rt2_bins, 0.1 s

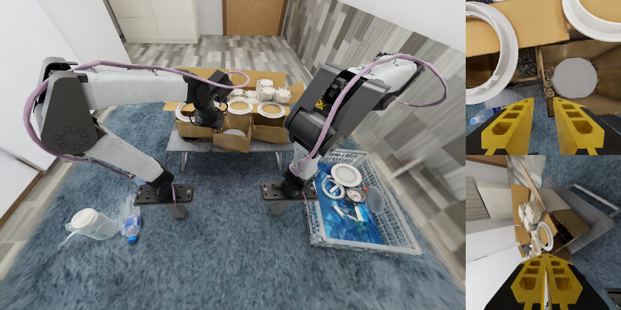R 215 -314 482, 72 39 -58, -51 -27 -82, 0. L 231 55 381, 49 -5 -87, -19 -98 -5, 28. Camera -248 -3 799, 61 -3 -79, -3 -100 2

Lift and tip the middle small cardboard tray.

0 128 128 128 128 128 128 253 128 128 128 128 128 127 180
